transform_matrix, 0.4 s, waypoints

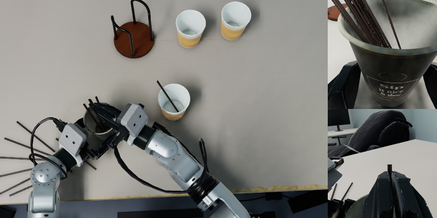R 343 124 128, 51 86 8, 86 -51 -5, 3. L 328 124 41, 74 -63 -26, -65 -76 1, 61. Camera 65 -18 939, 32 0 -95, 1 -100 0
right matrix: 0.005 0.859 0.512 0.343 -0.092 -0.510 0.855 0.124 0.996 -0.052 0.077 0.128; gripper: 0.003
left matrix: 0.203 -0.646 0.736 0.328 -0.158 -0.763 -0.626 0.124 0.966 0.011 -0.257 0.041; gripper: 0.061

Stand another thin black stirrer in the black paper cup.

right matrix: 0.001 0.863 0.505 0.339 -0.099 -0.502 0.859 0.126 0.995 -0.051 0.085 0.130; gripper: 0.000
left gripper: 0.058
